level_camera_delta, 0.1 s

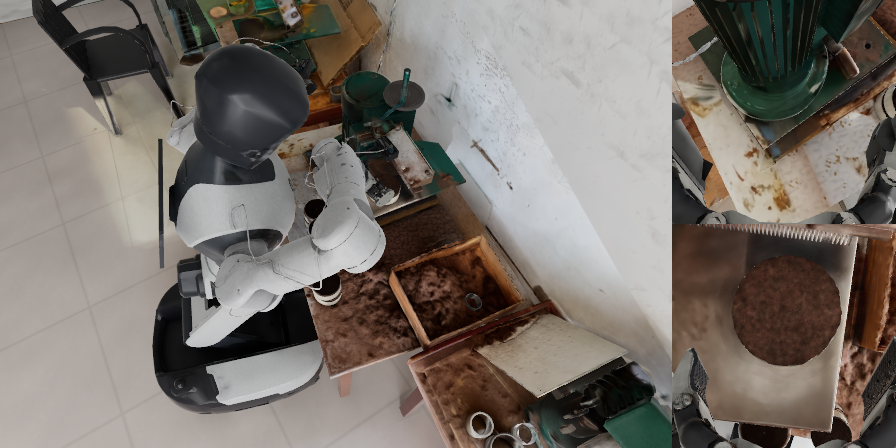R 119 994 741, 53 79 31, 50 0 -86, 120. L -90 1011 1094, 80 58 -16, -20 1 -98, 120. Camera 1317, 0 85 52, 100 1 0

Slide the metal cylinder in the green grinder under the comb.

R501508501500500500500
